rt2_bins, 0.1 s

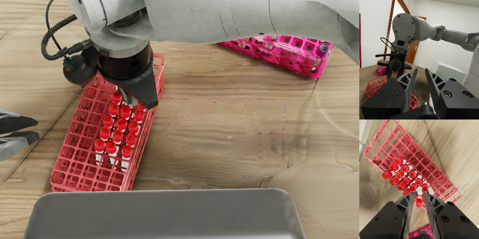R 414 56 86, -1 0 -100, 87 49 -1, 21. L 291 155 243, 22 -98 0, -93 -21 30, 25. Camera 6 -4 842, 44 -2 -90, -1 -100 1

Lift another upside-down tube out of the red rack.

0 128 128 128 128 128 128 203 128 128 128 128 128 128 175
